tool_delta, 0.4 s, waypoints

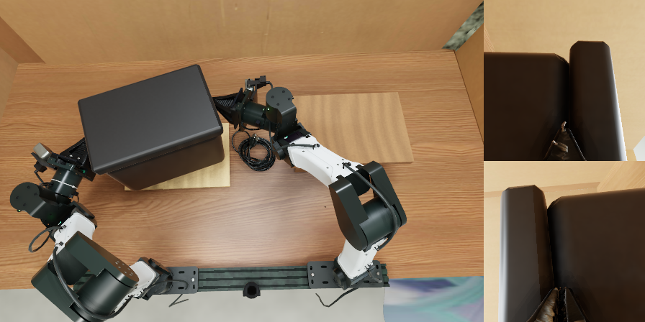R -82 677 402, -92 8 39, 4 99 -11, 0. L -389 674 298, 31 -1 95, 3 -100 -2, 0. Camera 757, -2 94 34, 100 2 0

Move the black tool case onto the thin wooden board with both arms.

R474490506506492494500 L461491503497481508500
